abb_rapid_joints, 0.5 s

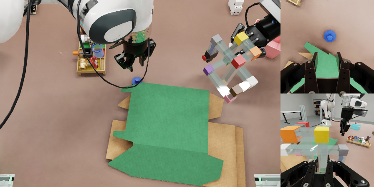R joints 29 20 -31 -121 59 87 -150, 431 -308 201, -41 80 -44, 89 46 1, 24. L joints -36 30 -16 -97 8 126 -86, 416 0 156, -3 -1 -100, 50 -87 -1, 40. Camera 20 -6 834, 40 -1 -92, -1 -100 1
T_ROB_R: MoveAbsJ [28.9,20.5,-30.9,-120.9,59.5,87.3,-150.1], vmax, fine, tool0;
T_ROB_R: g_MoveTo 24.3;
T_ROB_L: MoveAbsJ [-36.5,30.3,-16.3,-97.0,8.0,125.8,-86.0], vmax, fine, tool0;
T_ROB_L: g_MoveTo 40.3;

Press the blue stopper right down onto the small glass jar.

T_ROB_R: g_MoveTo 0.0;
T_ROB_L: MoveAbsJ [-37.9,31.1,-14.9,-95.2,9.4,125.3,-87.9], vmax, fine, tool0;
